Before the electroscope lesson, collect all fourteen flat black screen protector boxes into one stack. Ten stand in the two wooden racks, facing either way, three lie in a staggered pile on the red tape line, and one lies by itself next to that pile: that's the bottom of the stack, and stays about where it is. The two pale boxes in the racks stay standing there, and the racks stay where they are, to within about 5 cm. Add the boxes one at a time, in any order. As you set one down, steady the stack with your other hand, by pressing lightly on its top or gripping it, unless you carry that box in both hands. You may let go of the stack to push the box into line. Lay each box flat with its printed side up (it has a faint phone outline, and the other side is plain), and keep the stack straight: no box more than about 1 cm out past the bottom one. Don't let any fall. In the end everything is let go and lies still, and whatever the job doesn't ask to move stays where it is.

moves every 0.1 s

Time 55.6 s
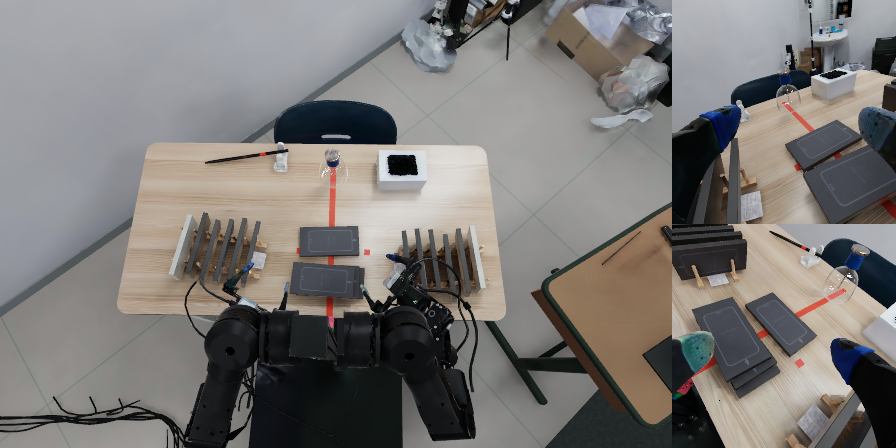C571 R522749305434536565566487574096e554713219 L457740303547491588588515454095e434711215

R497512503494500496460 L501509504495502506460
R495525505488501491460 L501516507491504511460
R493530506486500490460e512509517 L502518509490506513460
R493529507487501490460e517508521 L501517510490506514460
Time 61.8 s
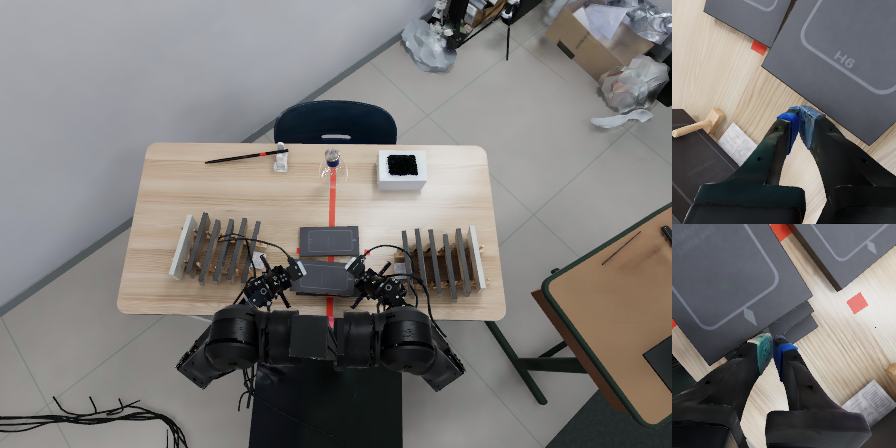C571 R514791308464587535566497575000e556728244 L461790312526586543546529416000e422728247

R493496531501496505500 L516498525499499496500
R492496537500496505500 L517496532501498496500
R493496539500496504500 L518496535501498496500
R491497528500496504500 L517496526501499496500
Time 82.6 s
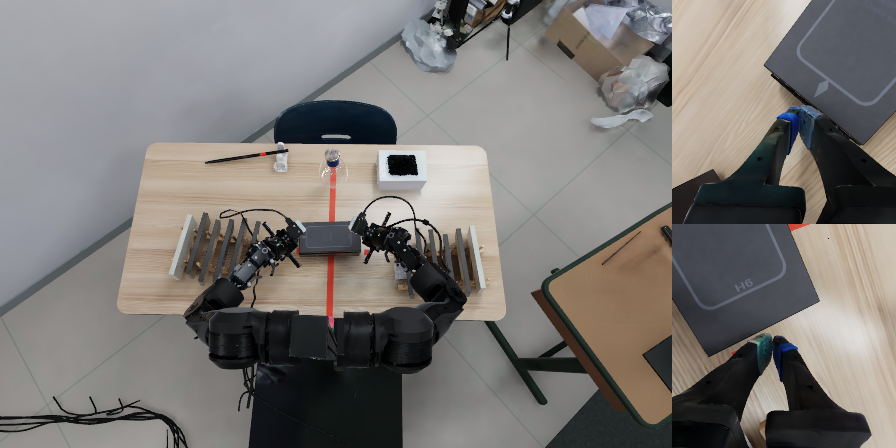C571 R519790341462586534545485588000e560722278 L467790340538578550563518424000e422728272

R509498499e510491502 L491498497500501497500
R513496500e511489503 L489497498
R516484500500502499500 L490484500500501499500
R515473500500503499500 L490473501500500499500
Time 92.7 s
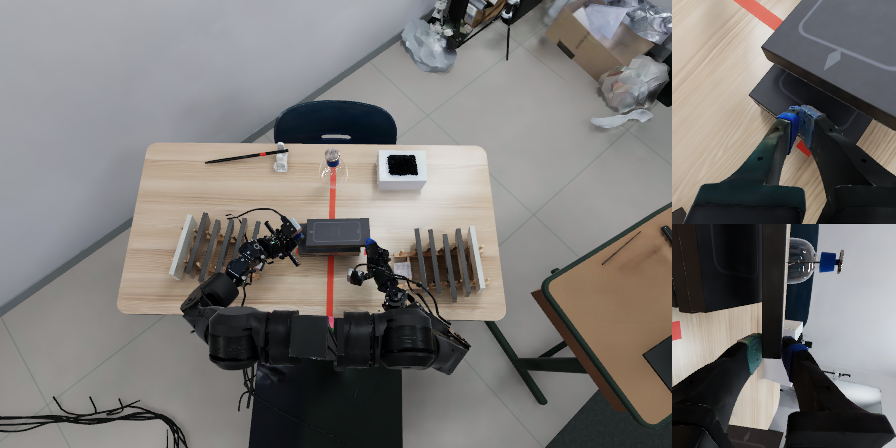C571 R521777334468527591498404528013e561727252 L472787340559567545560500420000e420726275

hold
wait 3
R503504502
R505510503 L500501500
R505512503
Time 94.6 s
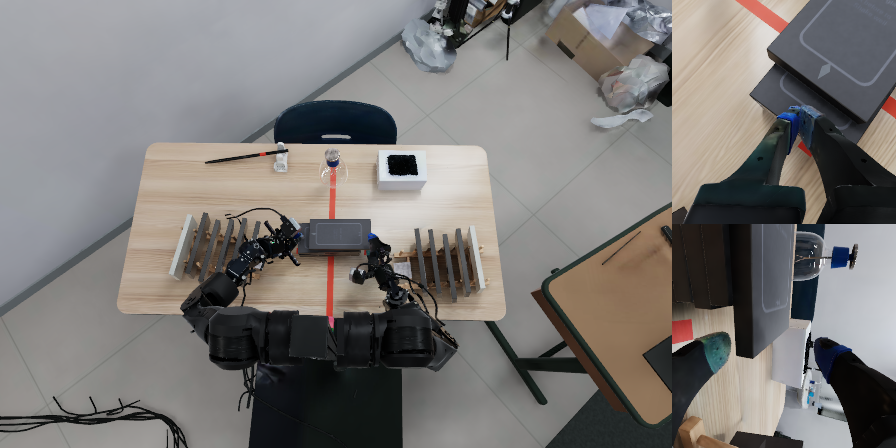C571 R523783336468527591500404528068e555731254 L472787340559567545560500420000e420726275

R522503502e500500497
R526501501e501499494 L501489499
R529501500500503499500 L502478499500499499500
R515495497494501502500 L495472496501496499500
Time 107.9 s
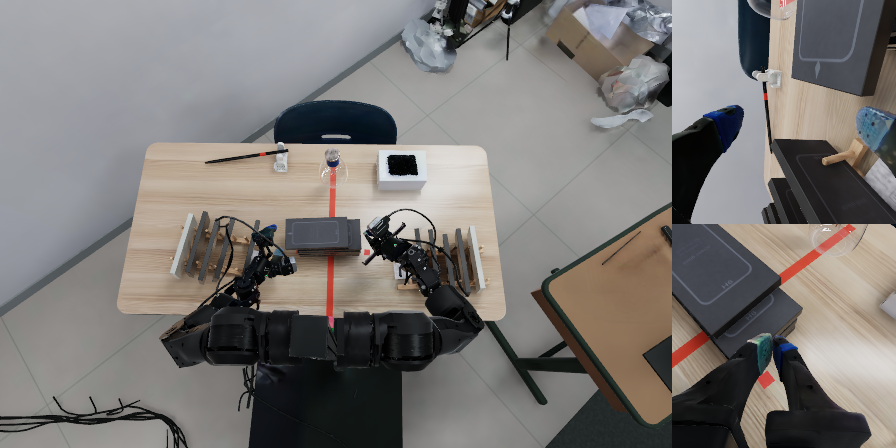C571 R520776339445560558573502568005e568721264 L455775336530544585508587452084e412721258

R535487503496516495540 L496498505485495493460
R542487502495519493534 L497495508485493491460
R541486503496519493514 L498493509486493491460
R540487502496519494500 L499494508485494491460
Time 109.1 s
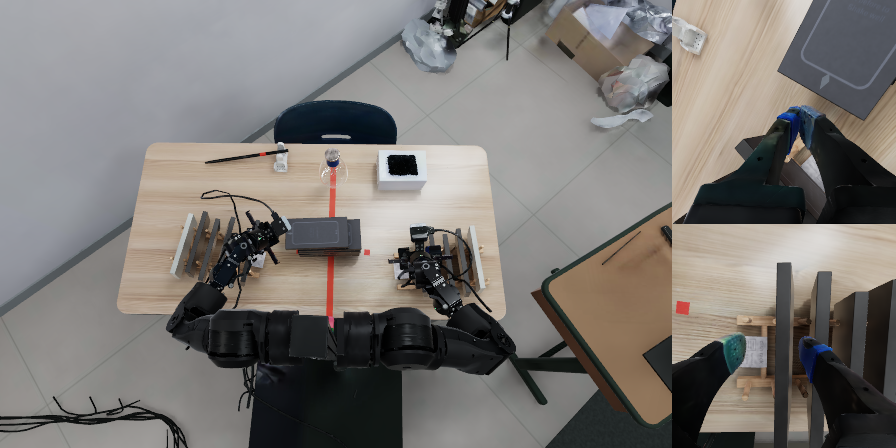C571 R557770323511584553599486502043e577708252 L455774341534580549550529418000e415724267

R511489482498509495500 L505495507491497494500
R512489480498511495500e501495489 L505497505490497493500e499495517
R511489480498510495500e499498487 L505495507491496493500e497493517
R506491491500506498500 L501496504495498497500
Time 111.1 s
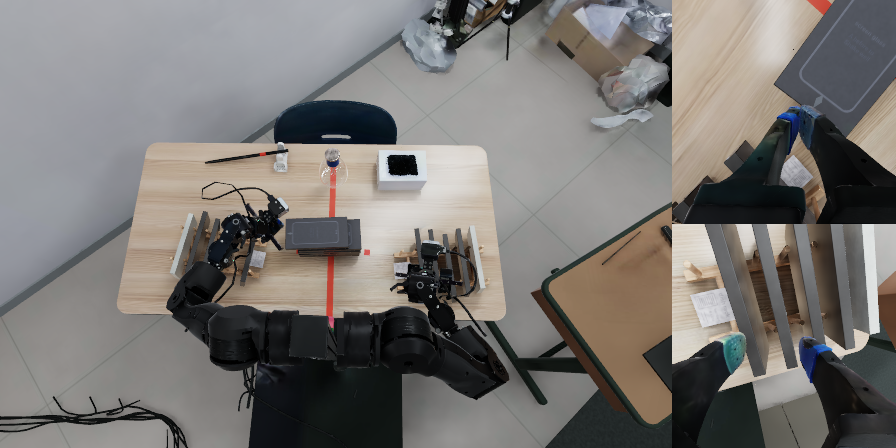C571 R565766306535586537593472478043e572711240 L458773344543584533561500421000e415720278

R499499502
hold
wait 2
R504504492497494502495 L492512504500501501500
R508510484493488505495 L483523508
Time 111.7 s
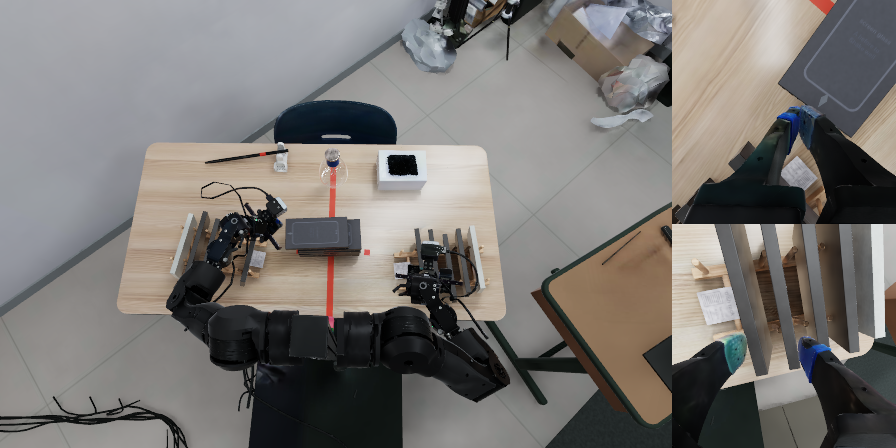C571 R564767304528588537596476484041e572710238 L456775345543584533560500420000e415720279

R510509484494492503500e497492482 L485520506
R514507486495492501500e496492484 L498517503
R512510482493489505500 L506520502e506501508
R513517481493491504500 L513518497e505501506
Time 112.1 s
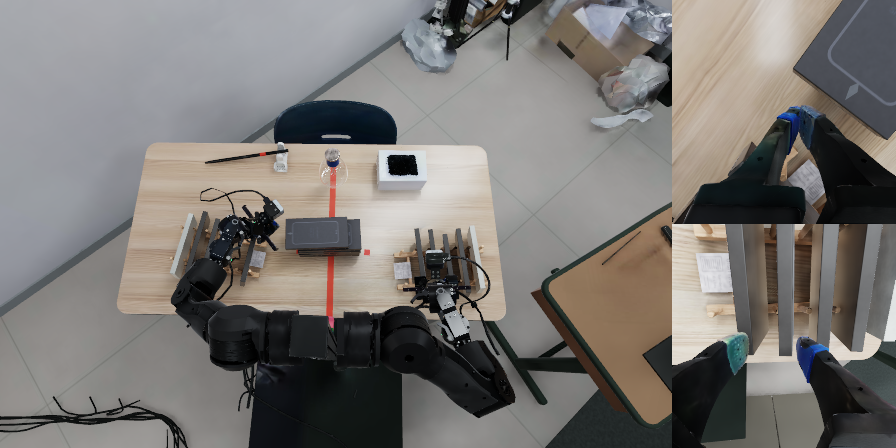C571 R567770299517592534598482501039e572706232 L453783346542585532561500420000e417720281

R513520488495495501500 L518507495
R509523494497498500500 L523499497
R507525497 L523500495
R506515501500499499462 L521502494
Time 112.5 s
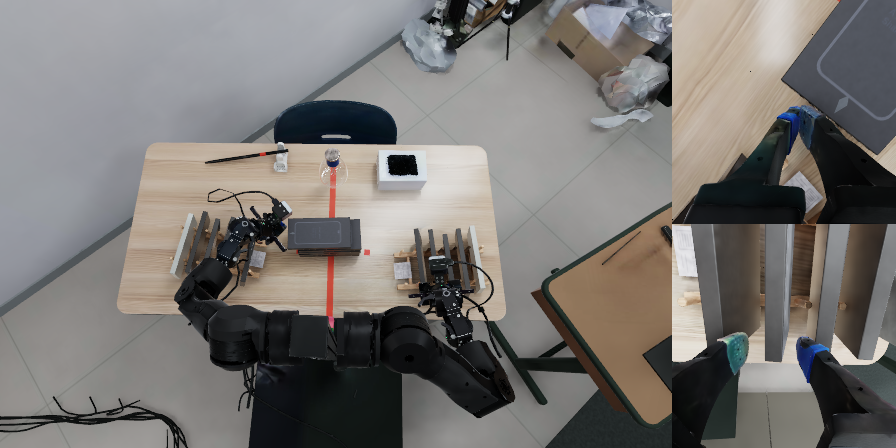C571 R570778297515593532598482504032e572706232 L459783346541585534561502421000e419721281

R505506499500500500462 L520502493
R504501499500500500475 L517502494
R503502498499500500487 L515501495
R499489504499500500487 L511502496
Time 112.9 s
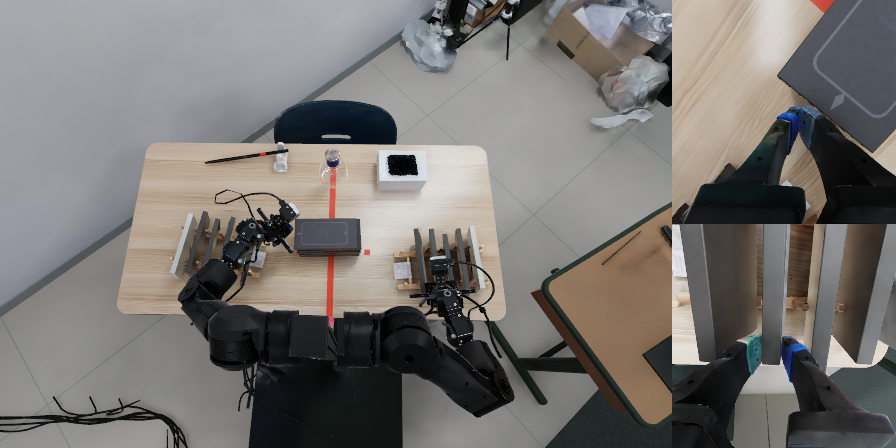C571 R571779297515594532598483504014e572706232 L464783345541585533561502421000e420723281

R496475511500501500487 L508502496
R494466517 L506502496
R497475514 L505502497
R498475513 L503495497e496496501
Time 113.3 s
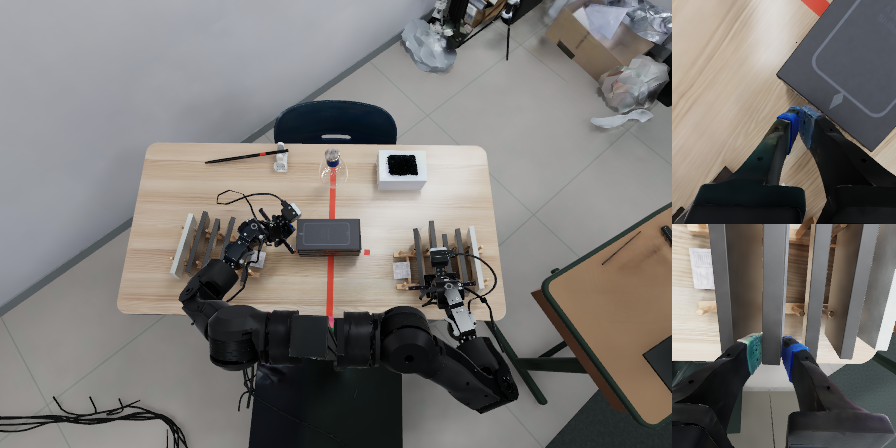C571 R569770300514594531599484503014e573705234 L466783344542585533561501421000e420723281

R497470515 L501488497500500499500e492493499
R495463521502498498490 L497483498501500498500
R497474516503498498490 L495488501
R497475515503498498490 L499495499504500496500
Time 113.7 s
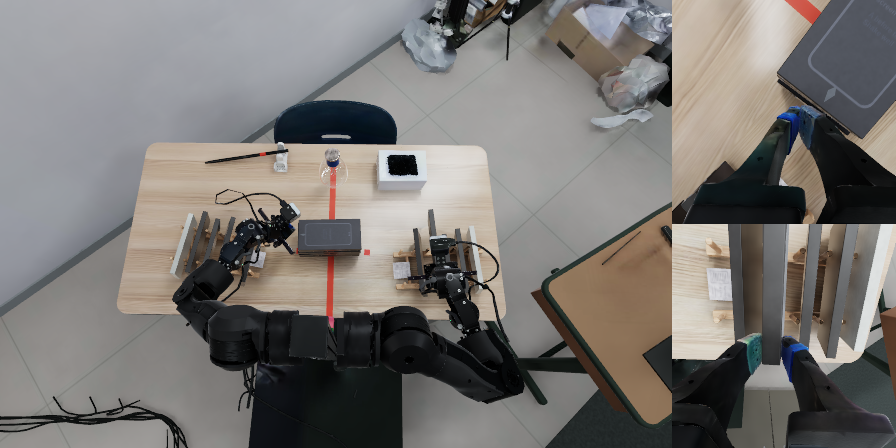C571 R567759305514594532599484504014e576703238 L466779343545583534560500420000e417721280

R495471516 L504498497506500492500
R496469519503498498490 L503500494506500493500
R494476518506495496490 L504503491507500492500
R492481517507493495490 L508502491509500488500
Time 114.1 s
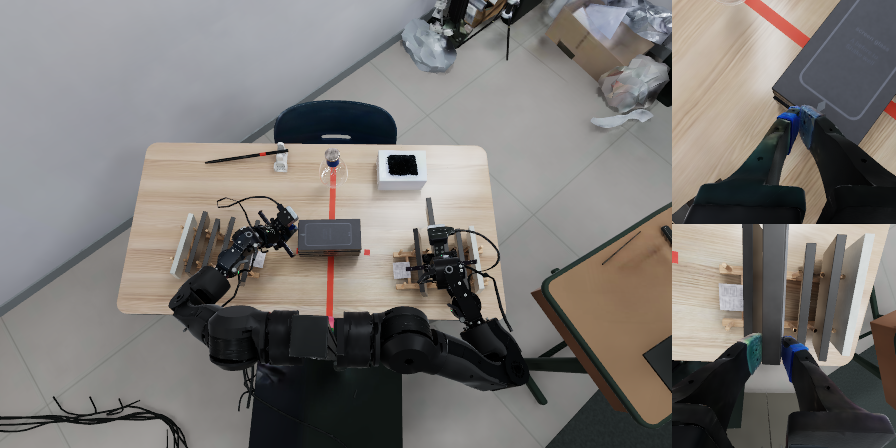C571 R564750311515592536598482507014e578701243 L469777343556571543560501420000e416721276

R489490517510488494490e507487508 L508504490509500487500
R488500516512486493490e504489503 L508505490509500487500
R487508510510485493490 L504509492505499492500
R486510510511485493490 L503512493501500496500
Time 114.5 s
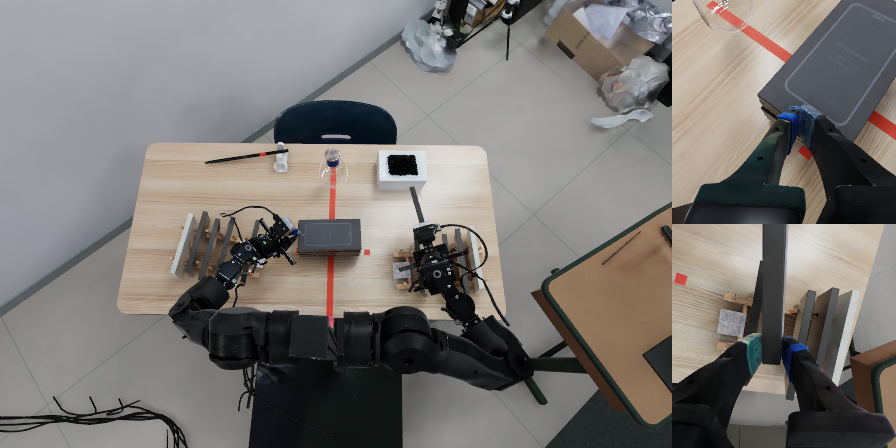C571 R560749318514583555593471520014e580699244 L471778341565557550560501420000e416723272

R488509512512485493490 L504508496
R488509512511486493490 L503505498
R488509511511486493490 L503504498
R486507511511485492490 L503504498
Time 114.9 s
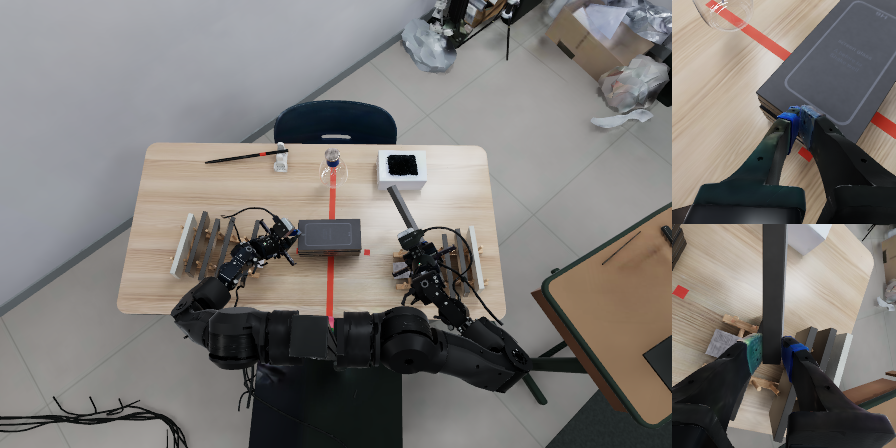C571 R554752323508571570584457534014e579700244 L471779341566556550561501420000e417724272

R484507510509484491490 L503503499
R481507509507484491490 L503503499
R480506509507485490490 L502503499
R480505509508485489490 L502503499
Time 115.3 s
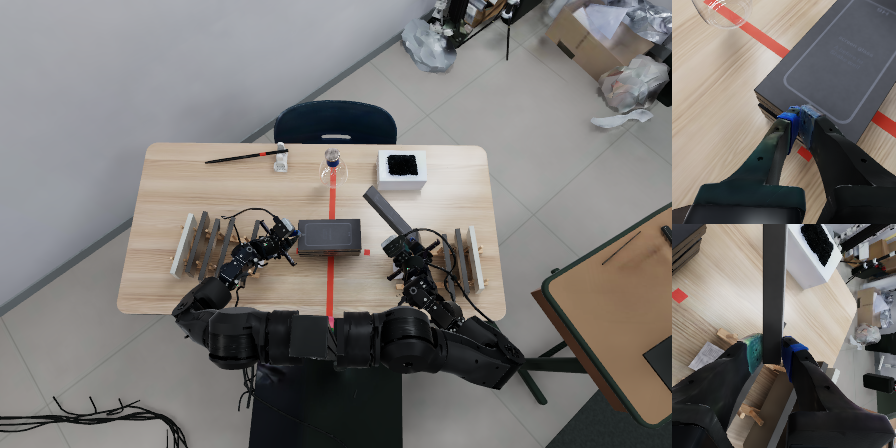C571 R546754326501562578567442546014e578704246 L471780340566556550561500420000e417724272

R479505508507484490490 L502503499
R480505508507485490490 L503503499
R480504509508485490490 L502503499
R480505508507485490490 L502503498
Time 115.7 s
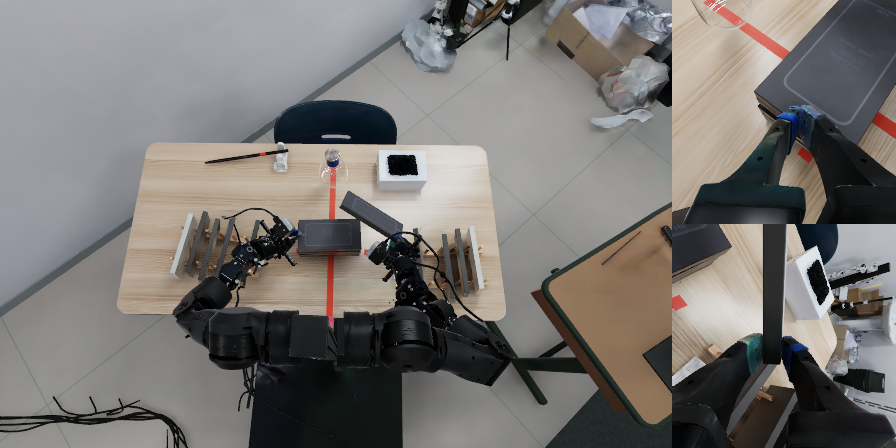C571 R538756329492555583546428552014e576709248 L472780341566556550561500420000e417724272

R480505508507485489490 L502503498
R480505509508484489490 L502502498
R479505509508484490490 L502502498
R481505509507485490490 L501502499
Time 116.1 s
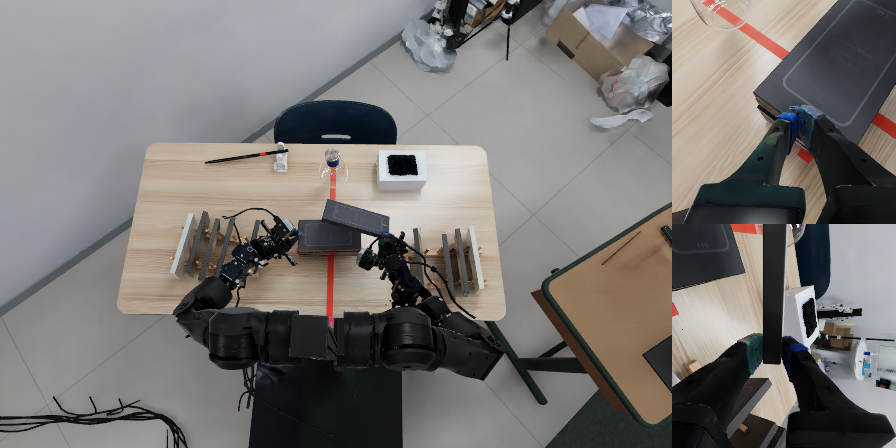C571 R529758333480548585523418552014e574714251 L472780341566556550560500420000e417724272

R480505508507485490490
R482504508507486490490
R488503505504491494490
R492505505503494496490
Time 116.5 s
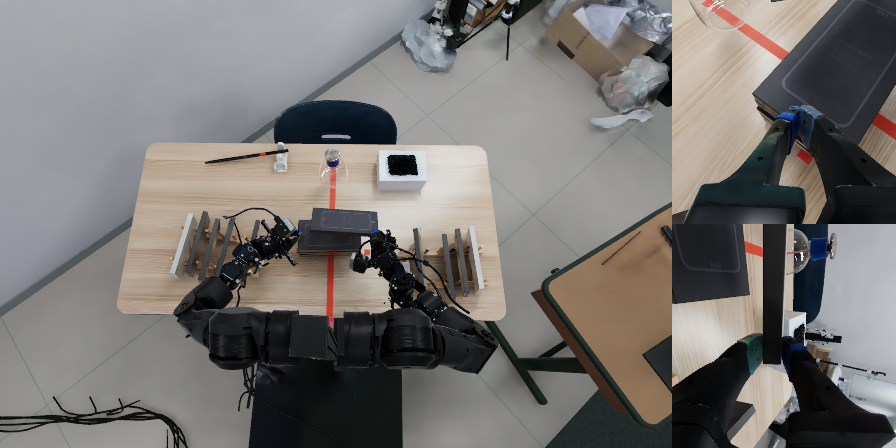C571 R523760335471545584505413548014e572716253 L472780341566556550560500420000e418724273

R493507505504494496490
R494508503503495496490
R497507502502498498490
R499506502
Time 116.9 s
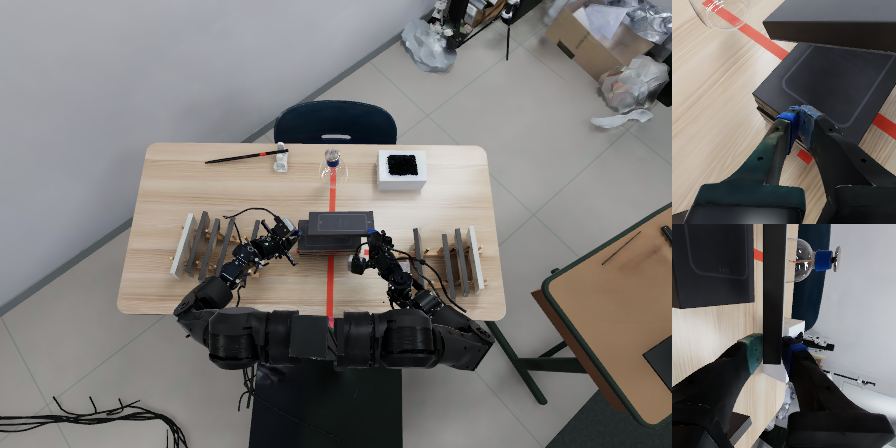C571 R521763335469545584499412547014e571718255 L472780341566556550560500420000e418724273

R500506502
R500506502
R499506502
R500504502
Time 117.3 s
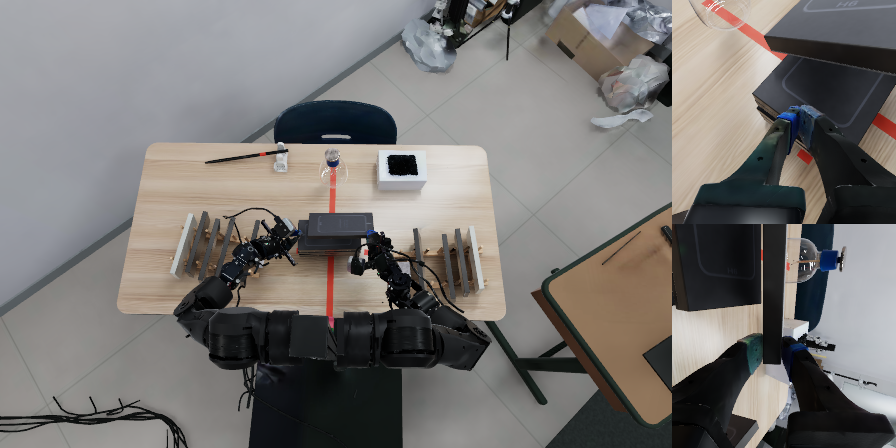C571 R521766335469545584499412547014e570719255 L472780341566556550560500420000e418724273

R500501502
R500498502
R499498502
R500498502
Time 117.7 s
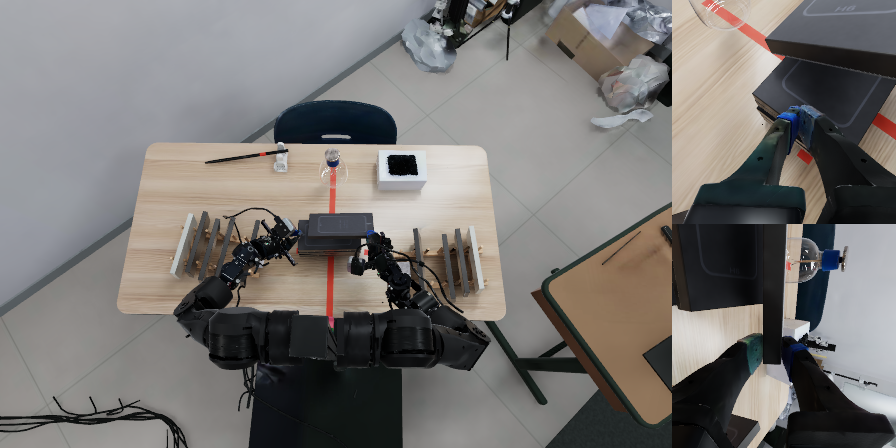C571 R521766336469545584499411547014e569720255 L472780341566556550560500420000e418724273

R500498502
hold
hold
hold
R500506496501499500490 L500501500
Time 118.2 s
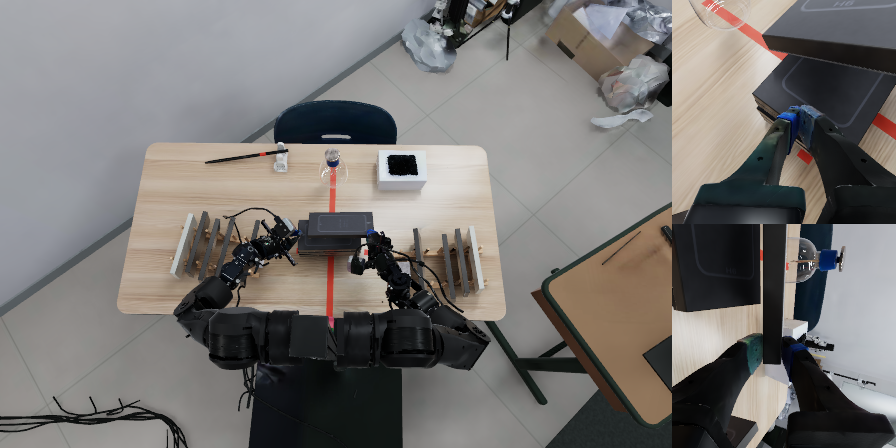C571 R521766336468543585499411545014e569720255 L472780341566556550560500420000e418724273

R500512492500498500490 L499501500
R501515493 L500501499
R500513496
R500508499
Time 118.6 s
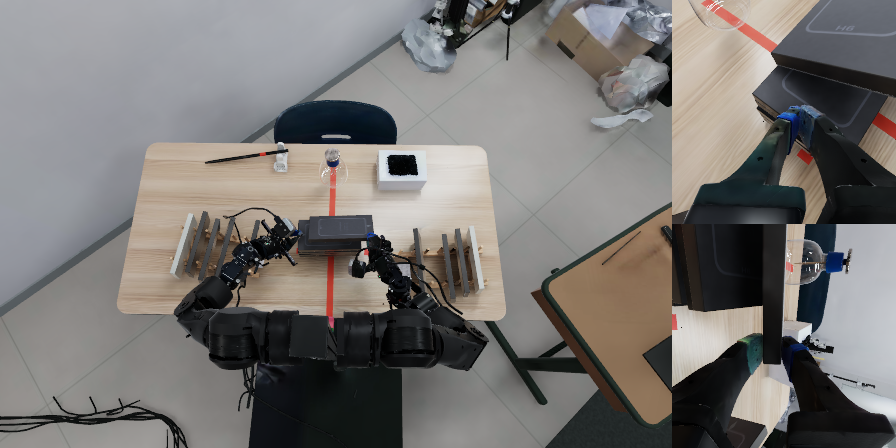C571 R521770335467543584498411545014e568721255 L472780341566556550560500420000e418724273

R500506499
R500505498500500500518
R500505498500500499518
R500506498499500499531
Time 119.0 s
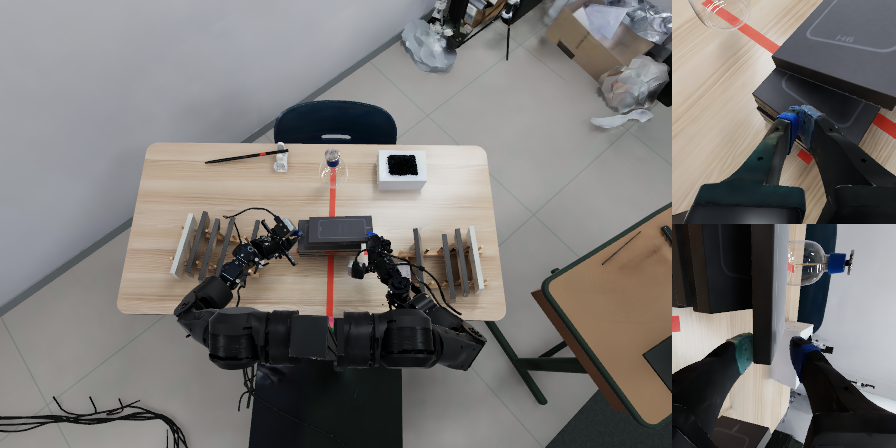C571 R521771335467543584498410545032e568721255 L472780341566556550560500420000e418724273

R500506499499500500518
R501506500500500500525
R501506501500500500518
R500507502499500500526
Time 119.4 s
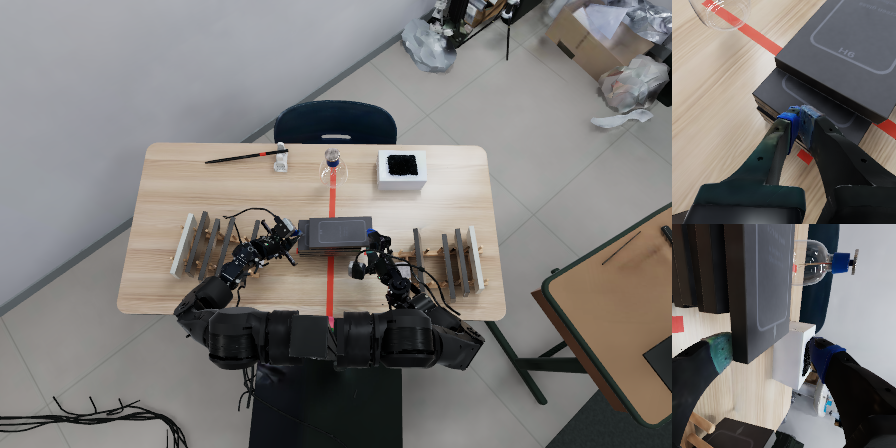C571 R521773335467543584498410544064e567722255 L472780341566556550560500420000e418724273

R500507503499500500518
R500507504499500500524
R500508504500500500516
R513507502499501500509
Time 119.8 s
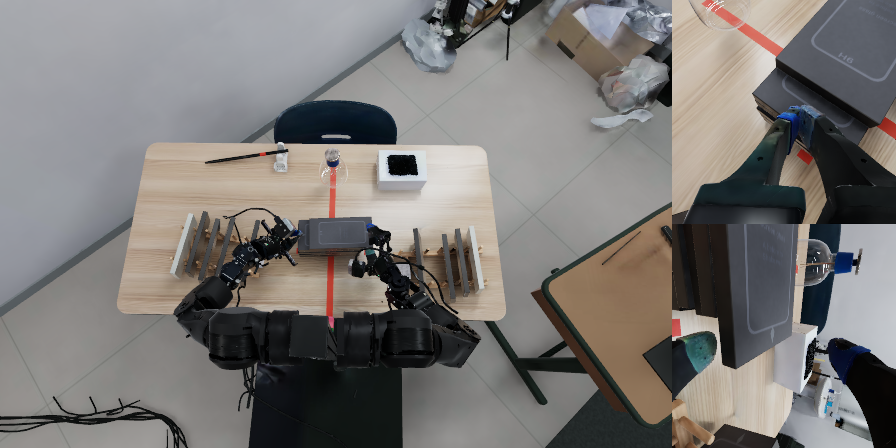C571 R521775337466542584499410544091e566723256 L472780341566556550560500420000e417724272

R526506499
R531503499 L500489499
R533503500499501497500 L501478499500499499500
R519494499495502502500 L488470498500495500500
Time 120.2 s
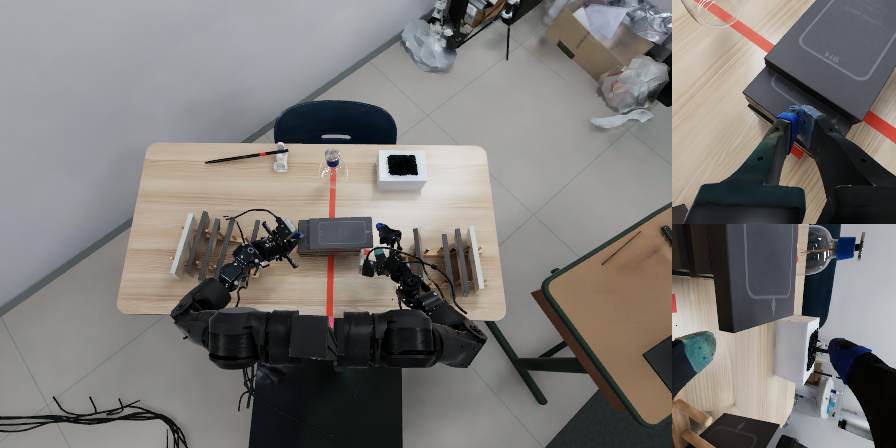C571 R529775337466543584501411546092e569721256 L473778338565558549560499420000e415723271

R512486500491504505500 L473466501501490501500
R505486503489504509460 L468474496498486504500
R504493505487505511460 L470482492496482506500
R504497505486506511460 L474484489496482505540
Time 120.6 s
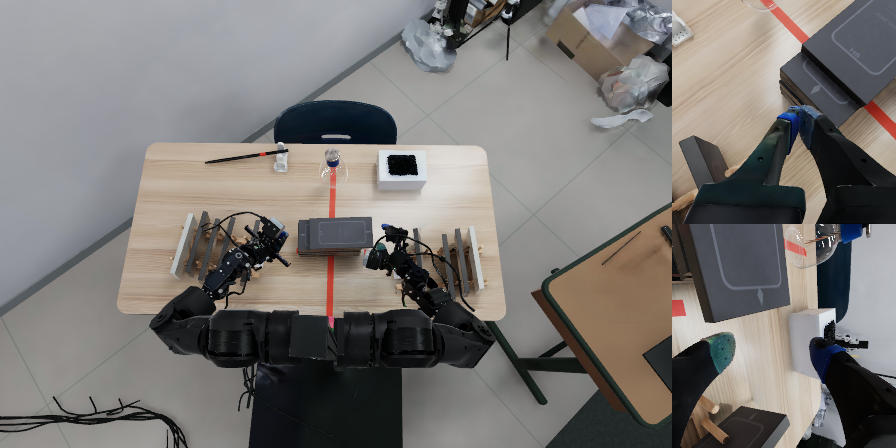C571 R530772338465551578517421559054e571718256 L461770336549565558576501435005e408716265

R504495507487506511460 L475484489496482505540
R505497505487506511460 L475484489496482506533
R506498505486506511468 L477483489496483505513
R505498505486506511484 L477483489496483505500
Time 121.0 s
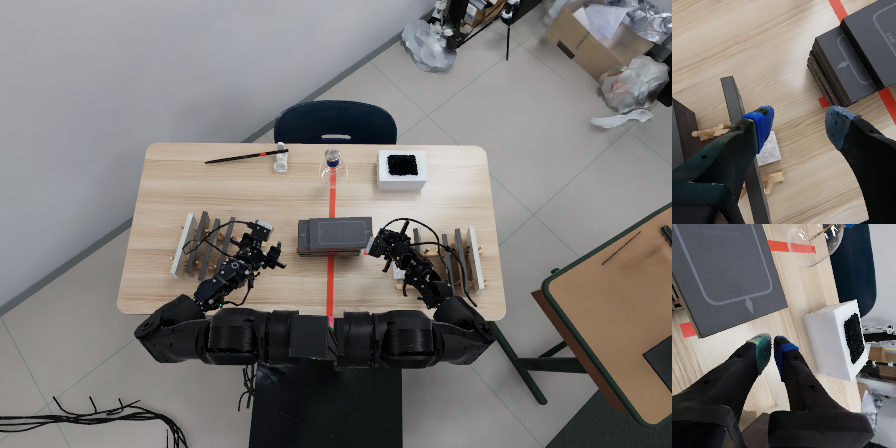C571 R530771340460558571536439570001e571718258 L451766331526573563591504458043e404710260

R504497506486507511500e496504504 L476484490496482506500
R502498506486507511500e494506504 L477483491497483506500
R498498506486507513500 L477483491497483506500
R496498505486506513500 L477482493498483506500
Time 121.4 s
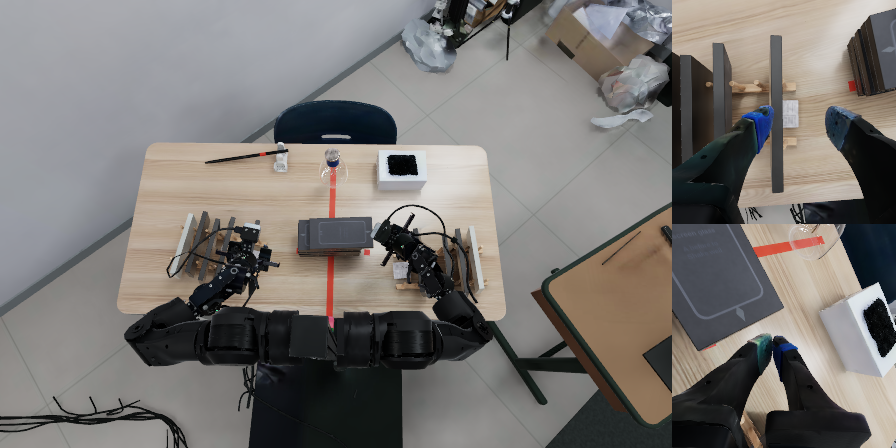C571 R530770342456564563551460576000e570719260 L440762325502579561598511483043e402706258

R496498506486506513500 L477481495498483506500
R495498506486506513500 L477481495498484506500e509517483
R495498505486506513500 L477484494499484505500
R496498505486506512500 L478498485496489500500
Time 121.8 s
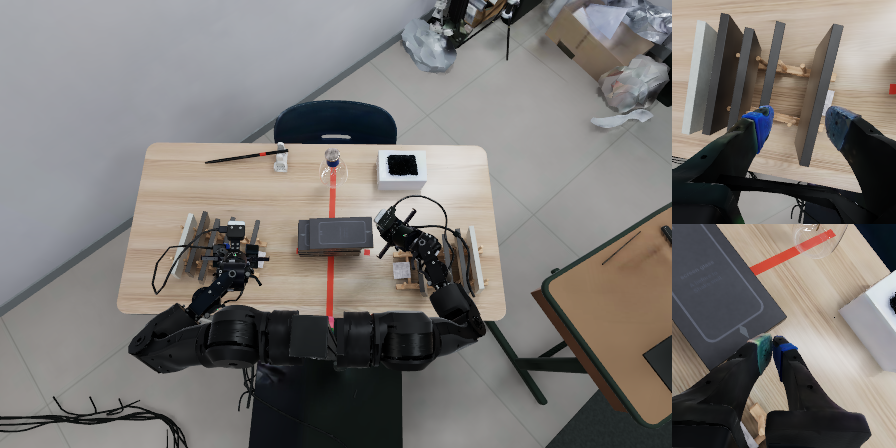C571 R528769344449567554563486576000e567721264 L430756322481582555598520504043e404709253

R496498505487506512500e501496514 L476507482493495499500
R497498504492504508500e504493511 L479504489496498501500e504499480
R502502499496500501500 L477507490497503500500e507500474
R507503498 L475510490498506496500
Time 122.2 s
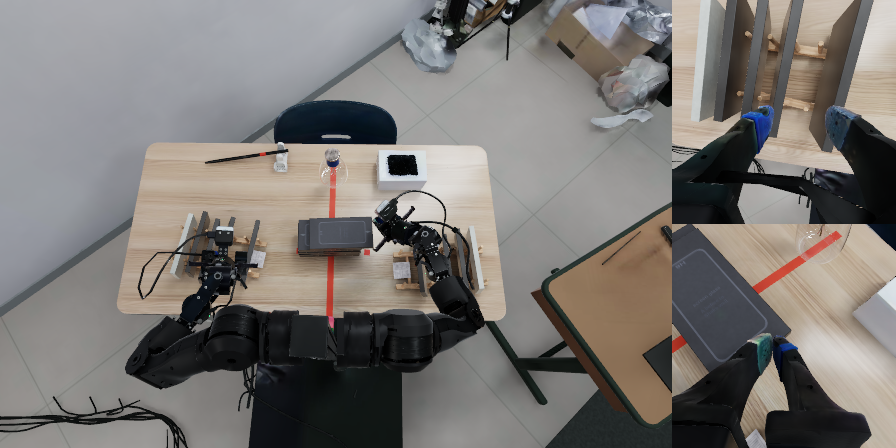C571 R525768346444565551567500574000e567720268 L421758318483585550598520499043e405707245

R506502498 L471514486496506497500
R505501498 L482510490497502498500
R505502498e508491502 L486507494498502498500
R503501498e508491503 L487504498500505498500
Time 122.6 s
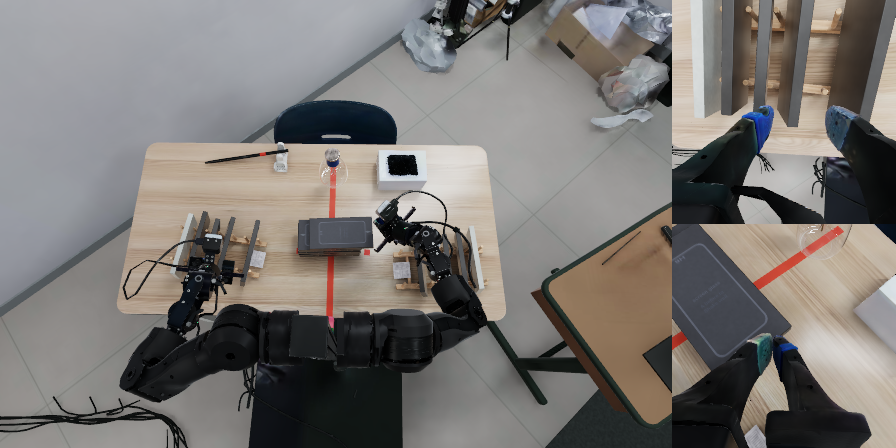C571 R526768345444566550567500574000e568719268 L414763313489588545598517491043e405703240

R503500500 L484504498501504498500
L488503498501504498500
L490502500501503498500
L492500502
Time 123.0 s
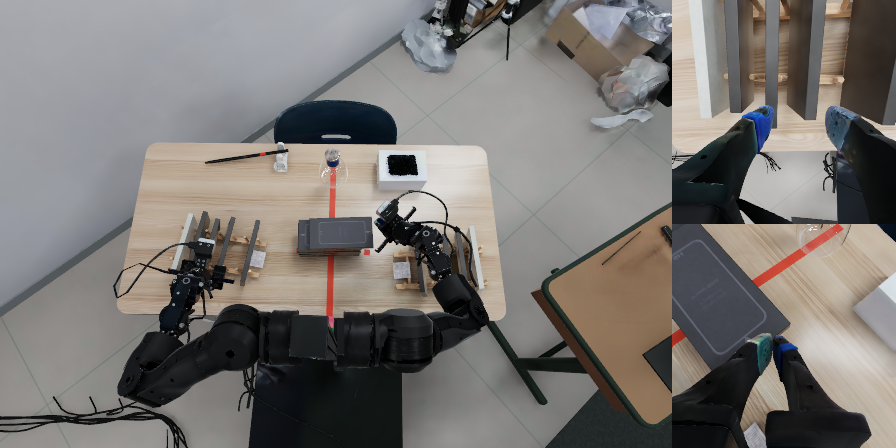C571 R527768345445567550567500574000e569718269 L409766310493590544597516484043e405702237

L493499504502501499500
Re505493503 L494498504502502498500
Re505492504 L494498504502503498500
L494498505503502499500
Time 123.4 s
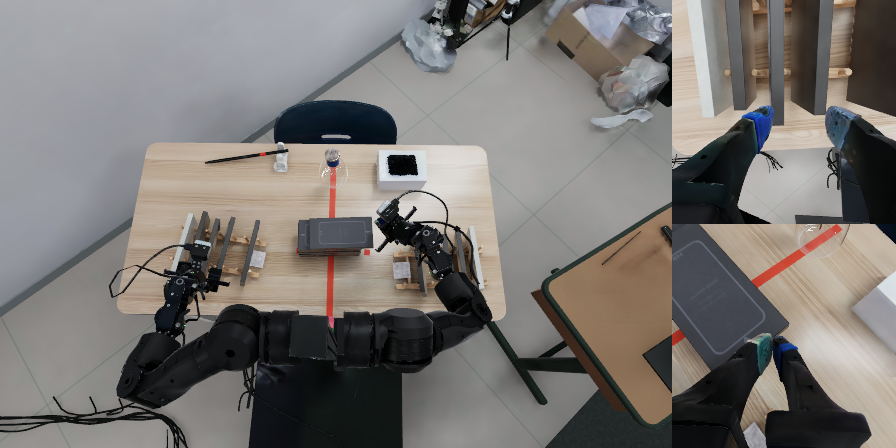C571 R527768345445567550567500574000e570717270 L407767309495590542597514481043e405701237

L497497505
L499495507
R498501499 L500495508503500499500
L500495508503500499500
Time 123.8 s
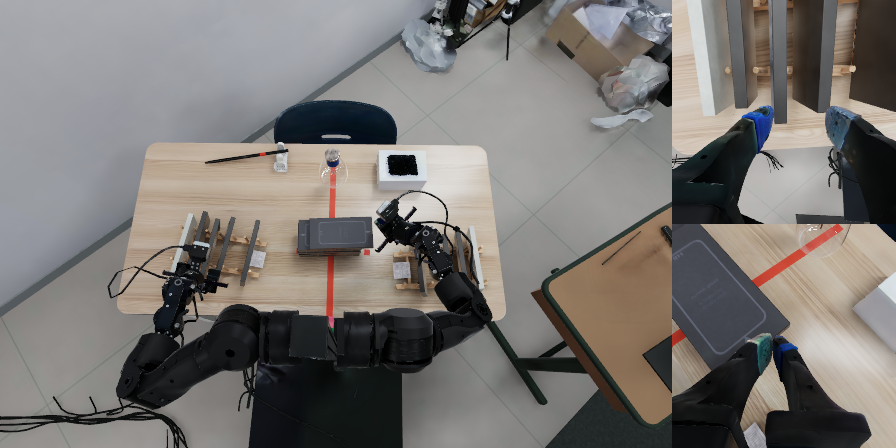C571 R527769345445567550567500574000e570717270 L406768309495591542597514481043e405701237

L501494508503500499500
L501494508503500499500
L501496506
L501497504
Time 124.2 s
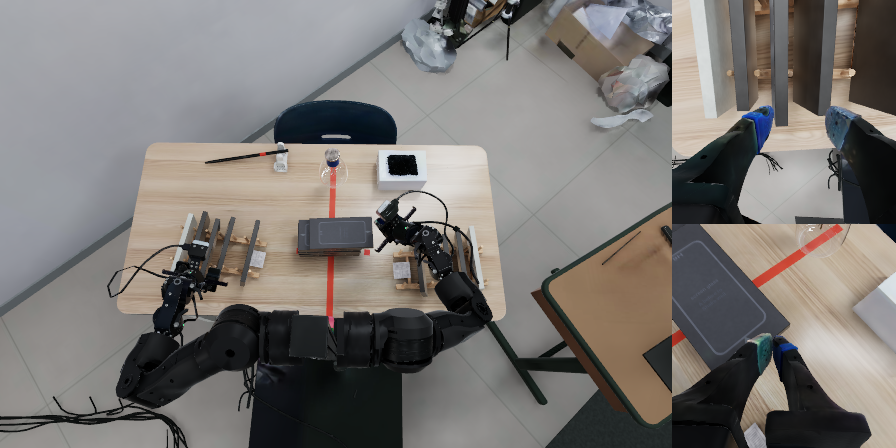C571 R527768345445567550567500574000e570716270 L406767310496590543597513481043e405701237

L500498503
hold
hold
hold
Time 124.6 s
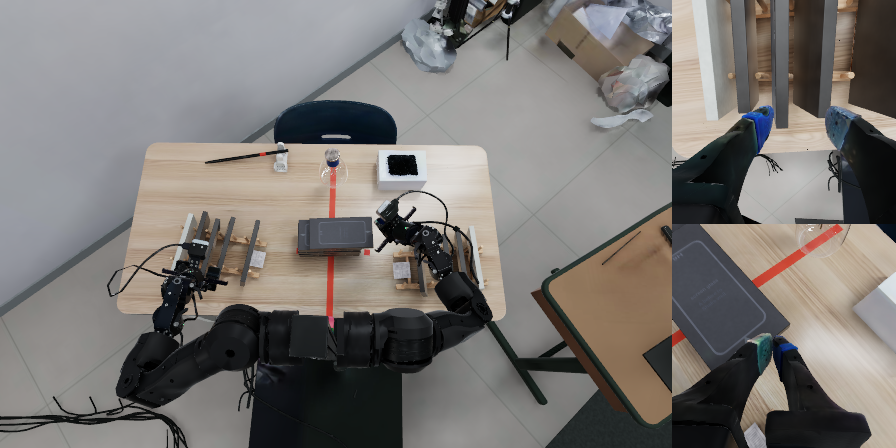C571 R527768345445567550567500574000e570716269 L406767310496590544597513481043e405701238

hold
R508510492 L493506498497499504495
R515521484 L486512497493497508495
R517525481497501498500 L487511496492498507500
R507526487497500498500 L489513500495499505500
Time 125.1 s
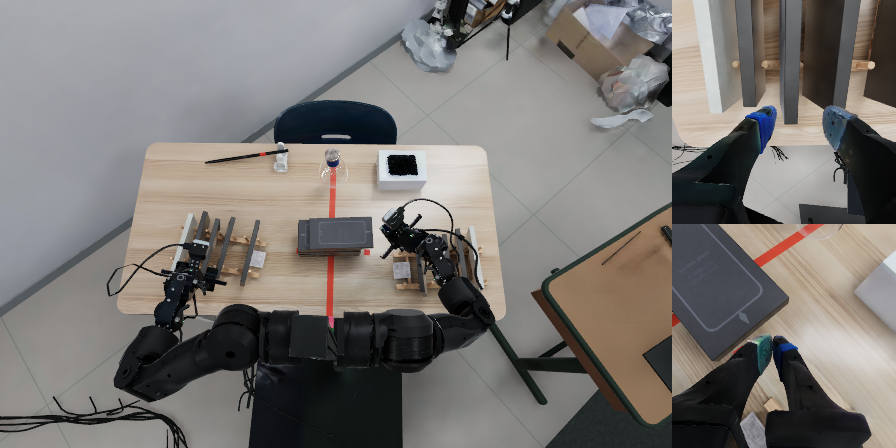C571 R532774342446567551568499573000e571716267 L403771309489592537597519483038e403701241

R500524495 L489518499496499505500
R489518496 L491524499496500503500
R476508496499499503500 L493522503
R473501498 L494512505501500500461
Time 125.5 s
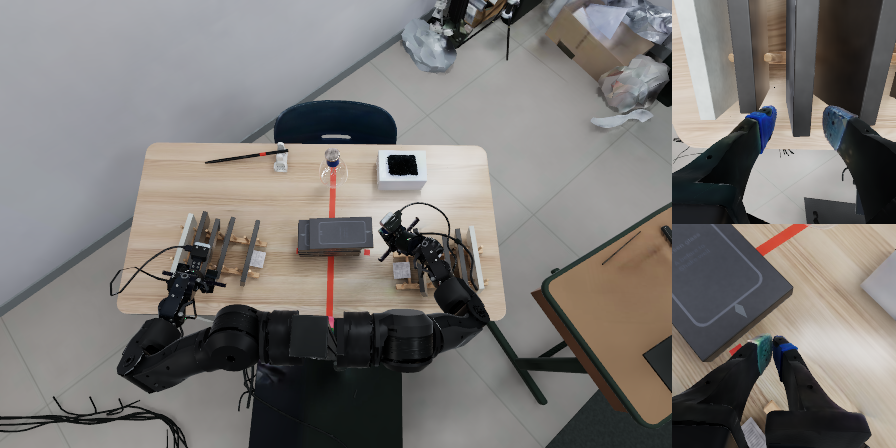C571 R529779342447567552568498573000e569718268 L399779309486593533596521482031e403703245

R474502496 L496504504501499499461
R476502496e496503504 L496501501500499499476
R478502496e496503504 L496502500500499500487
R482501497 L500487498500499500488
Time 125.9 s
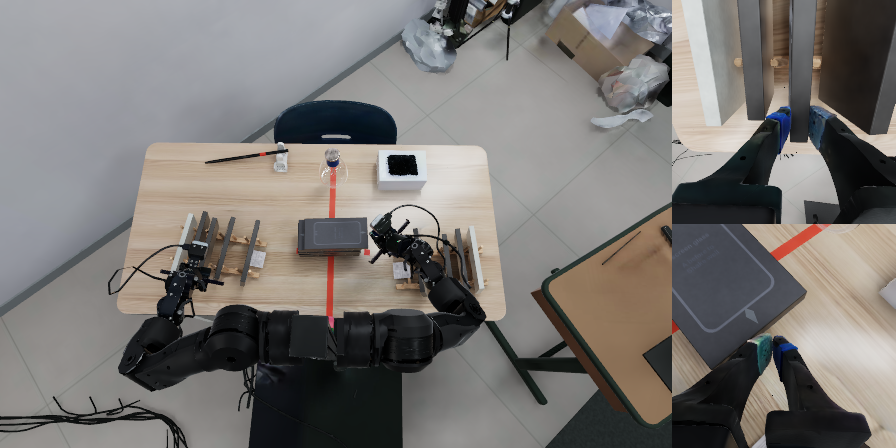C571 R523780340446567551568499573000e568719269 L398778310486593534596521483013e403703245

R485499500 L505472497500499500488
R486499499 L508466496
R487499499 L509469492
R489500498 L508469491497501500490
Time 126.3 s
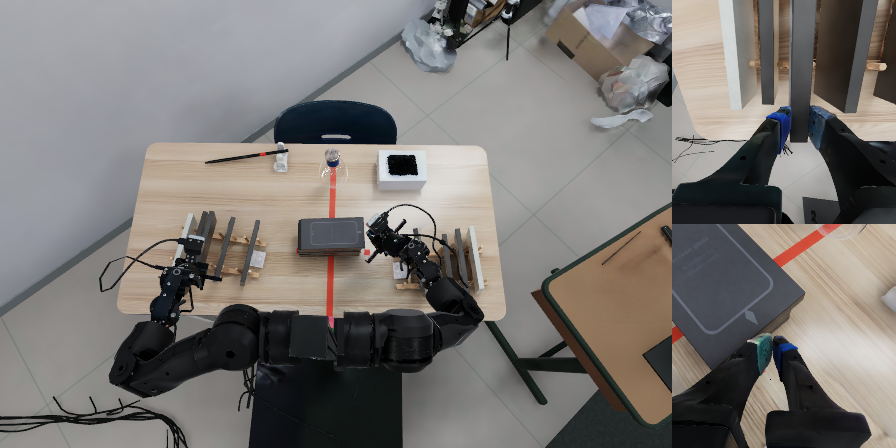C571 R521780341446567551568499573000e567720269 L400764310486593535596521483013e402698242

R490500499 L508469493
R493490499 L510468494500502501490
R494479500501499503500 L512466496502503502490
R487482500506499507500 L513474500504505504490
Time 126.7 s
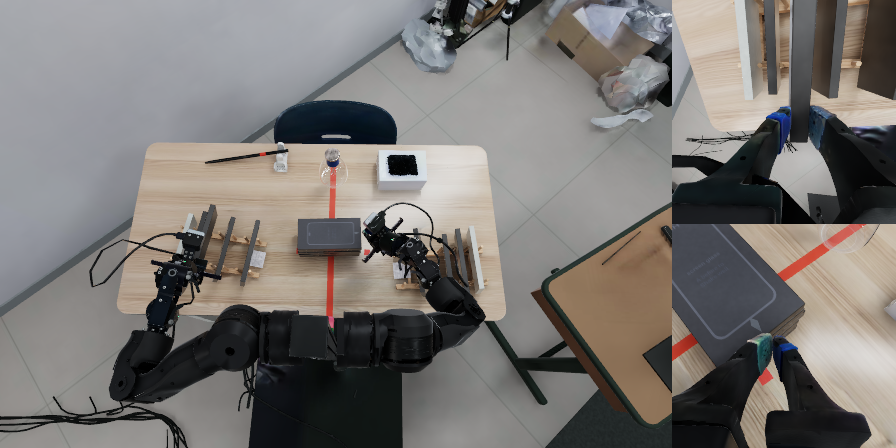C571 R518775341443564552568500574000e568720269 L405751310485592537595524479013e404698238

R484493500509500508500 L512484502506507505490
R483505496505500506500 L513496505508510507490
R485509495501500504500 L513503507510511509490
R492508497 L517509506509513508490
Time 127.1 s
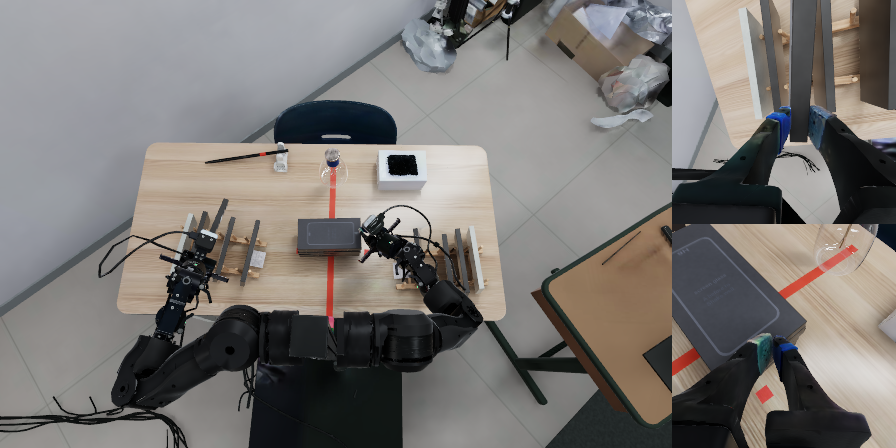C571 R515774341441557557568498573000e567721267 L410748313482584551588537469013e405698235

R494506497 L517508506509513508490
R494505497 L516508507509513509490
R494504497 L516508507510513509490
R494504497 L515507509510513509490e501505500
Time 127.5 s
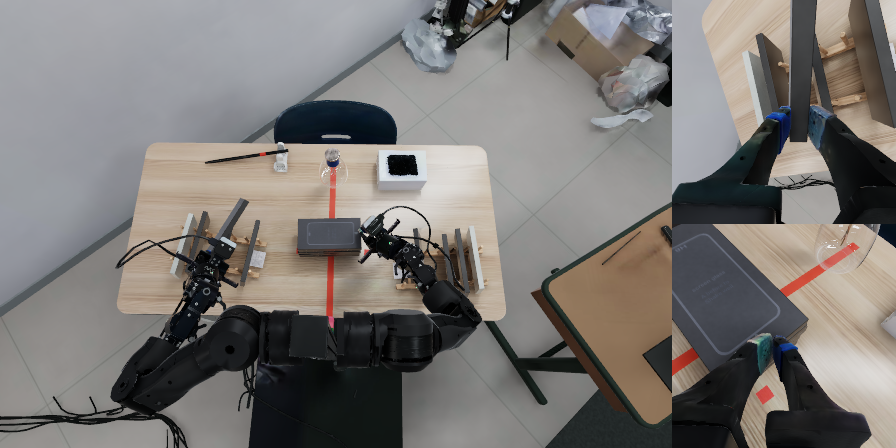C571 R515775341441557557568498573000e566721267 L416751317483574566575553460013e405698235

R495504497 L515507510510513509490e500506503
R494504497 L516505512511513509490
R494504497 L517506511511513509490
R494504497499498502500 L521505512511514509490
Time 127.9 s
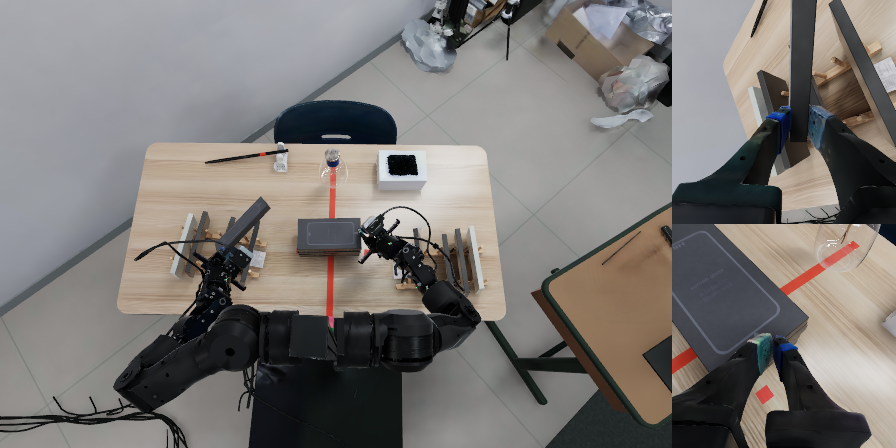C571 R515776341441556557568498573000e566722267 L423754320489561578560567456013e405700237

R494504497 L524504513512515510490
R494504497 L529503513512515510490
R494504497 L531504513512514509490
R494503497 L532503514512513508490
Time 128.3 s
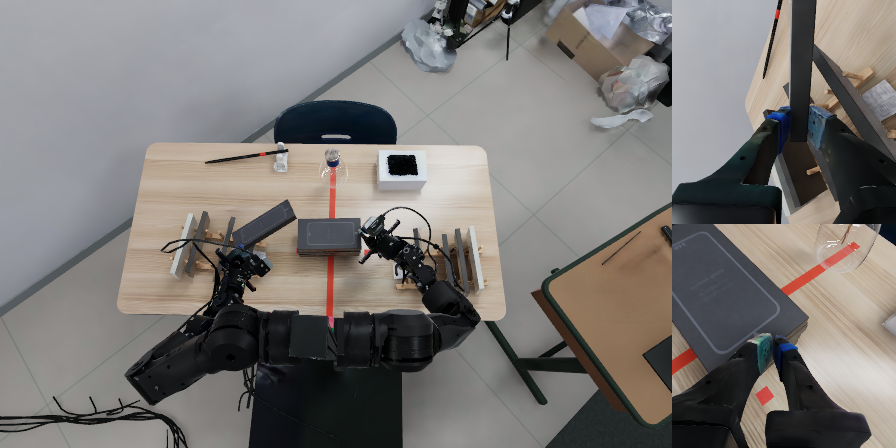C571 R515776341440555557568499573000e566722268 L435757324499549587539581455013e406707241

R494503497 L531503514513512508490
R494503497 L533503514513513507490
R495503497 L533504513512513507490
R498502497 L533503513512512507490
